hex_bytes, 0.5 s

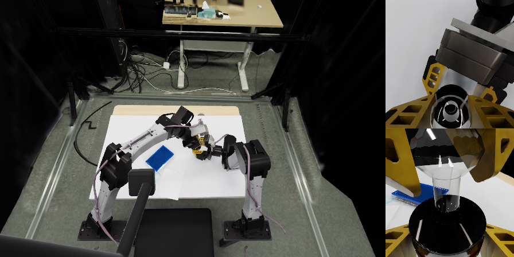R 42 914 503, -97 9 24, 24 2 97, 53. L 47 849 505, 61 78 13, 22 -1 -98, 31. Camera 989, 2 83 56, 100 -3 0

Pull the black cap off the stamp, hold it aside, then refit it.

77E7FB804800800800DFF8207FF7D880E80A803FFF
